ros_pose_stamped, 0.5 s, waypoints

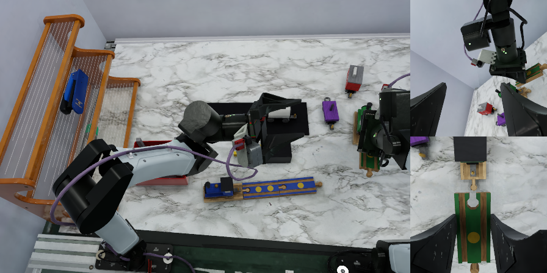R 292 -296 87, 58 -9 -81, -16 -99 0, 44. L 248 -88 281, -8 -97 23, -59 -13 -79, 70. Camera -128 5 865, 49 14 -86, 8 -99 -12
right_pose: {position: {x: 0.2921, y: -0.2958, z: 0.0870}, orientation: {x: 0.948, y: -0.074, z: 0.310, w: 0.025}}
right_gripper: {position: 0.0437}
left_pose: {position: {x: 0.2484, y: -0.0879, z: 0.2808}, orientation: {x: 0.164, y: -0.600, z: 0.734, w: 0.270}}
left_gripper: {position: 0.0701}

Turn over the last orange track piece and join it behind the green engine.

right_pose: {position: {x: 0.3028, y: -0.2987, z: 0.0914}, orientation: {x: 0.938, y: -0.078, z: 0.336, w: 0.037}}
right_gripper: {position: 0.0000}
left_pose: {position: {x: 0.2460, y: -0.0877, z: 0.2803}, orientation: {x: 0.169, y: -0.600, z: 0.731, w: 0.278}}
left_gripper: {position: 0.0702}
